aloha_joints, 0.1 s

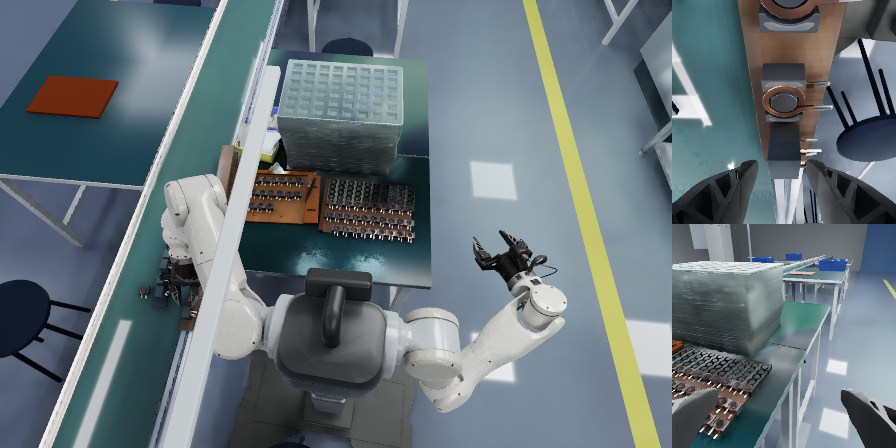R joints -98 -74 151 -118 1 39 81, 355 -410 259, 90 35 -26, 36 -93 -1, 82. L joints 153 65 -60 -93 -127 42 -34, 138 473 58, -62 0 -79, 1 -100 -1, 34. Camera -195 -9 1243, 49 3 -87, 9 -100 2
[2.665, 1.142, -1.040, -1.629, -2.209, 0.730, -0.589, 0.41, -1.709, -1.298, 2.627, -2.064, 0.012, 0.683, 1.416, 1.00]

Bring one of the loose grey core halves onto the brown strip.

[2.582, 1.167, -1.017, -1.662, -2.111, 0.719, -0.653, 0.41, -1.709, -1.298, 2.627, -2.064, 0.012, 0.683, 1.416, 1.00]
